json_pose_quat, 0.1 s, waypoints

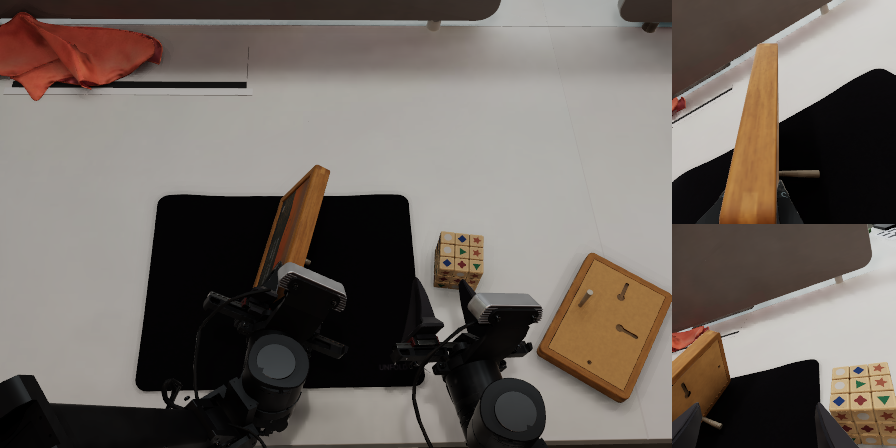R 330 -173 136, 98 19 -8, 15 -91 -39, 61. L 369 7 99, 97 -12 -23, -21 -87 -44, 21. Camera 3 -23 857, 50 -4 -87, -2 -100 3
{"right": {"position": [0.330, -0.173, 0.136], "rotation": [0.198, -0.731, 0.075, -0.648], "gripper": 0.061}, "left": {"position": [0.369, 0.007, 0.099], "rotation": [0.108, -0.751, 0.230, -0.610], "gripper": 0.021}}

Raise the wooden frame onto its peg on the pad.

{"right": {"position": [0.329, -0.173, 0.136], "rotation": [0.193, -0.734, 0.071, -0.647], "gripper": 0.062}, "left": {"position": [0.371, 0.002, 0.097], "rotation": [0.092, -0.750, 0.222, -0.617], "gripper": 0.000}}
